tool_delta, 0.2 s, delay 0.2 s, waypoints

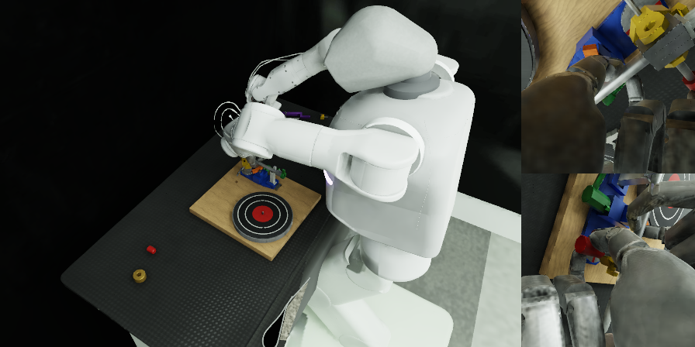R 4 984 1108, 38 73 -57, 60 -66 -44, 13, tips -39 -86 193, -37 -105 192, -21 -77 97, -3 -80 91, 17 -87 79. L 1 987 1026, -19 97 16, 55 -3 83, 10, tips -40 91 190, -39 107 191, -20 80 101, 0 82 92, 19 85 84. Camera 1086, 1 71 70, 100 -1 0

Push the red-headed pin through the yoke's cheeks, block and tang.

R490500502500500500487t500500500i500500500 L500500500500500499490t500500500i500500500
